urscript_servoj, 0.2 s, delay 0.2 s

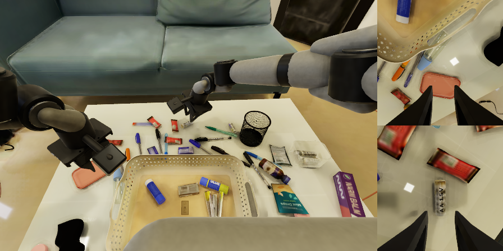R joints -71 7 -84 -57 6 3 -51, 570 51 51, 8 26 -96, 82 53 21, 30. L joints -109 85 -115 -119 -6 -11 -63, 298 270 157, -2 0 -100, -82 57 1, 24. Torso joints 208. Base. Camera 65 61 529, 69 -1 -72, 0 -100 1
servoj([-1.2439, 0.1211, -1.4605, -1.0005, 0.0969, 0.0594, -0.8922]) # right
rq_move(170) # right
servoj([-1.9086, 1.4758, -2.0115, -2.0816, -0.1078, -0.1854, -1.0919]) # left
rq_move(188) # left
set_torso([0.208])
set_base([0.000, 0.000, 0.0000])

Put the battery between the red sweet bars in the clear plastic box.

servoj([-1.1685, 0.0504, -1.4442, -0.9004, 0.0397, 0.0507, -0.8761]) # right
rq_move(171) # right
rq_move(186) # left
